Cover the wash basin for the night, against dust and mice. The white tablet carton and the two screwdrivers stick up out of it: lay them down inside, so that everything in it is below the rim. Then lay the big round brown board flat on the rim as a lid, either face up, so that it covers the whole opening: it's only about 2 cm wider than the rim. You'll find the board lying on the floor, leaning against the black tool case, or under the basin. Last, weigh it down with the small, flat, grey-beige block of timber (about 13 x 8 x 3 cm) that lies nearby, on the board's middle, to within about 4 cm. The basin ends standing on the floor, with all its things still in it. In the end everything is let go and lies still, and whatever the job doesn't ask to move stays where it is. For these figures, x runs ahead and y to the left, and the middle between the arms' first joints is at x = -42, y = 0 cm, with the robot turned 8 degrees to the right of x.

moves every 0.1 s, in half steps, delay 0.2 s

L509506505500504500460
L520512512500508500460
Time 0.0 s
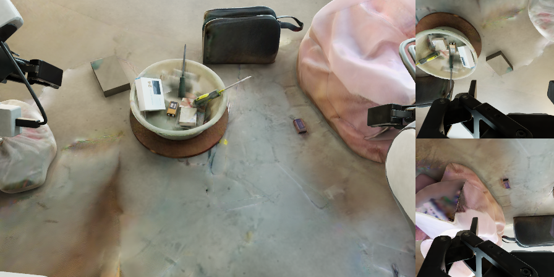C558 R595622332507588548400503509088e562579184 L439623350509588548401503513088e433579200

L541524525500520500460
L563534541502530500460
L589550558502542500468
L607562570502552498478
L620570578500556498487
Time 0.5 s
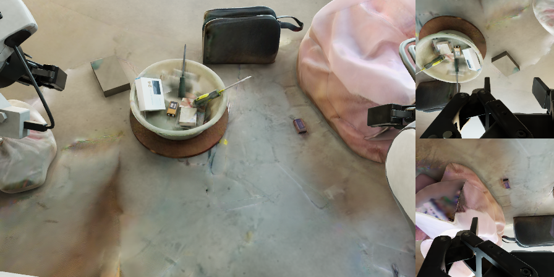C558 R595622332507588548400503509088e562579184 L446627353512588546403501524047e429575205

L624574582500558498500
L625574586500560498500
L623570590500560498500
L620568595500560500500
L618566599500558502500
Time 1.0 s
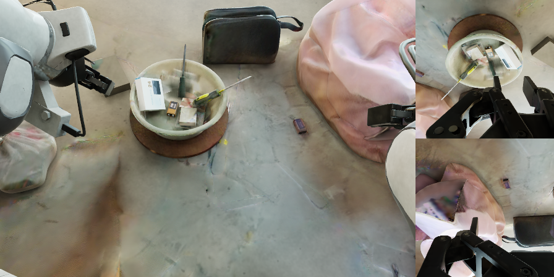C558 R595622332507588548400503509088e562579184 L466640363528587540416501554034e420564224

L619568601500558504500
L621568603502558504500
L621568605502558504500
L619568607505558505500
L619568607505558505500
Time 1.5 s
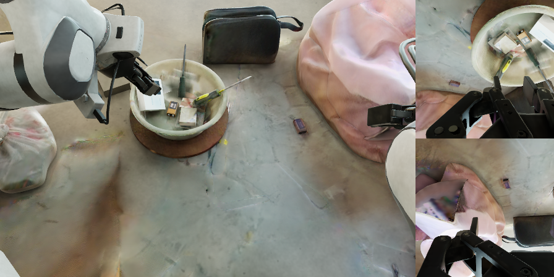C558 R595622332507588548400503509088e562579184 L491655377543587524446504584034e427555258

L621570605505560507500
L621570605505562507500
L623570604505562507500
L612566596503556508500
L601562587503550506500
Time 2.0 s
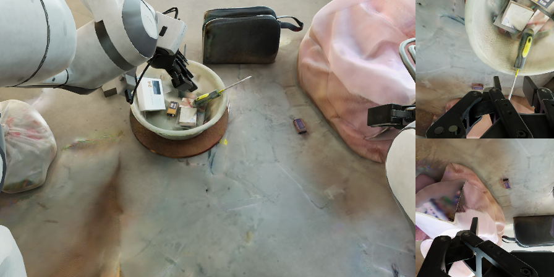C558 R595622332507588548400503509088e562579184 L512667390548587509479501598034e454557281

L577550571500538502500
L557536556500528500500
L535516540500518498500
L521500526500510496500
L516490516499506494500
